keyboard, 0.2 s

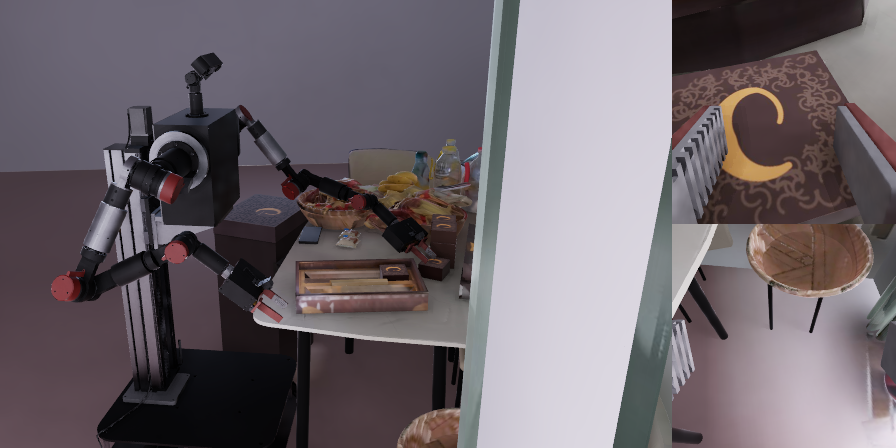R -145 745 1397, 78 62 -8, -8 -3 -100, 70. L 312 808 1891, 64 48 -60, -68 0 -74, 42. Camera 870, 0 34 94, 100 0 0

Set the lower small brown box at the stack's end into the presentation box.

L> a1 e1
